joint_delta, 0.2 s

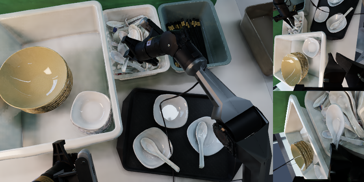R joints 21 129 -118 27 53 41, 501 -7 141, 33 54 -78, -35 -69 -63, 12. L joints -40 51 -52 0 61 50, 174 145 225, 41 -36 -84, -91 -9 -41, 15. Camera 132 18 793, 34 -5 -94, -13 -99 0

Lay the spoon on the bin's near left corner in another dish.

R494447588518488471488 L500500500500500500501
